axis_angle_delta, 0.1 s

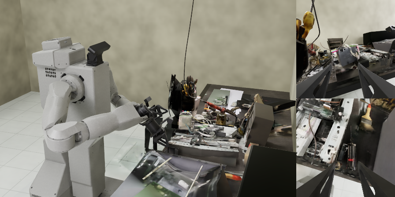R 591 -156 99, 62 11 -77, 35 -92 15, 54. L 456 156 127, 96 -18 22, -16 -98 -11, 63. Base. Camera 1118 -1645 920, -37 87 -34, 92 39 0

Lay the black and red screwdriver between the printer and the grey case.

right position: 0.3 -0.4 0.6; rotation: 0.55 0.54 -0.64 2.3; gripper: 5.5
left position: 0.0 0.0 0.0; rotation: -0.32 -0.58 0.75 0.1; gripper: 6.4
base: 0.0 0.0 0.0
